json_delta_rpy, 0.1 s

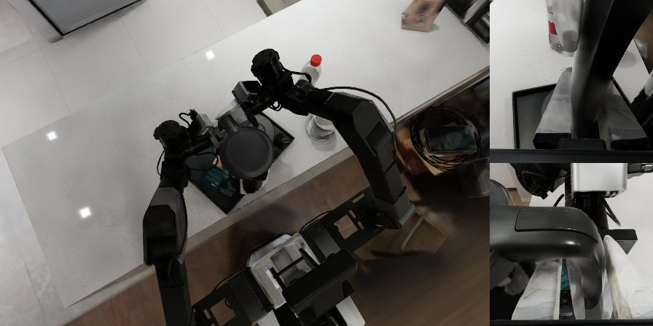R 439 -34 257, -1 98 -19, 100 -1 -6, 35. L 447 -60 193, -1 -99 -13, -100 0 5, 21. Camera 174 56 955, 20 -12 -97, -51 -86 0

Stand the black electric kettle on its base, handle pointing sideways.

{"right": {"position": {"x": -1.5, "y": -6.8, "z": 1.5}, "rotation": {"roll": 0.1, "pitch": 0.1, "yaw": 0.4}, "grip": 0.41}, "left": {"position": {"x": 0.1, "y": 0.1, "z": -0.4}, "grip": 0.00}}
